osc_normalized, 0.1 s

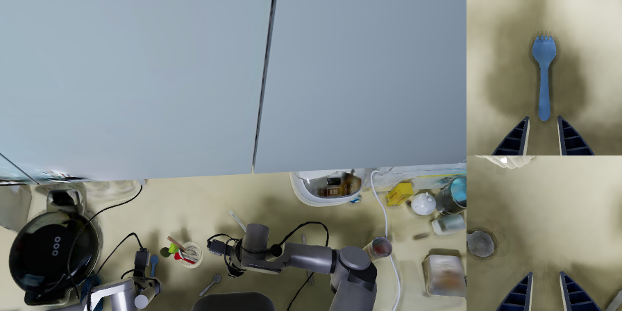R 304 -40 41, 8 25 -97, 93 -38 -2, 24. L 256 248 60, 34 -2 -94, -5 -100 0, 26. Camera 70 -25 1315, 46 -3 -89, -6 -100 0

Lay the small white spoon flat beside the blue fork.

[0.036, -0.083, -0.013, -0.002, -0.006, -0.171, 0.53, 0.000, 0.000, 0.000, 0.000, 0.000, 0.000, 0.49]
